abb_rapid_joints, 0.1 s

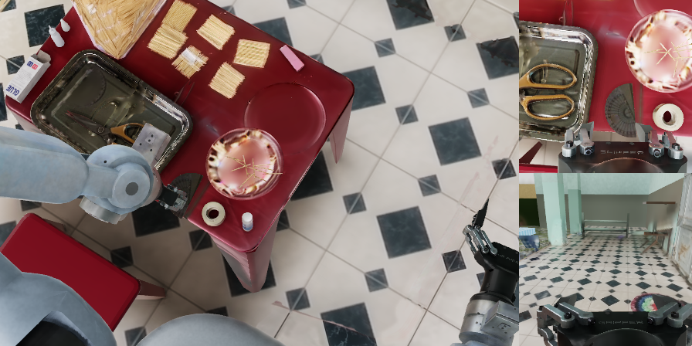R joints -73 82 33 116 6 -25 -6, 547 -221 158, 96 11 -24, 12 -99 2, 103. L joints 93 20 -24 -132 -130 14 -41, 285 326 56, 21 2 -98, 4 -100 -1, 60. Camera 122 26 1210, 23 14 -96, 52 -85 0
T_ROB_R: MoveAbsJ [-73.3,81.9,32.7,116.1,6.3,-24.7,-6.1], vmax, fine, tool0;
T_ROB_R: g_MoveTo 103.4;
T_ROB_L: MoveAbsJ [93.2,19.8,-23.6,-131.8,-130.0,14.2,-40.6], vmax, fine, tool0;
T_ROB_L: g_MoveTo 60.0;

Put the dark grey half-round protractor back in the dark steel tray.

T_ROB_L: MoveAbsJ [97.5,18.8,-28.1,-132.7,-132.4,11.2,-43.8], vmax, fine, tool0;
T_ROB_L: g_MoveTo 60.3;
